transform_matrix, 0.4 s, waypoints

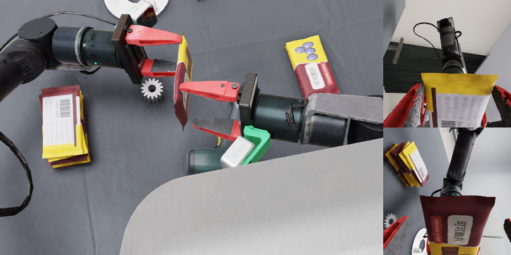R 345 6 230, 42 88 -23, 27 12 95, 87. L 433 16 205, -39 -89 22, 27 12 96, 65. Camera 156 57 785, 27 -6 -96, -22 -98 0
right matrix: -0.865 0.271 0.422 0.345 0.465 0.121 0.877 0.006 0.186 0.955 -0.231 0.230; gripper: 0.087
left matrix: 0.879 0.268 -0.395 0.433 -0.437 0.119 -0.891 0.016 -0.192 0.956 0.222 0.205; gripper: 0.065

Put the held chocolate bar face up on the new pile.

right matrix: -0.863 0.271 0.426 0.347 0.470 0.125 0.874 0.016 0.184 0.954 -0.235 0.230; gripper: 0.088
left matrix: 0.878 0.268 -0.395 0.433 -0.438 0.119 -0.891 0.015 -0.192 0.956 0.222 0.205; gripper: 0.025
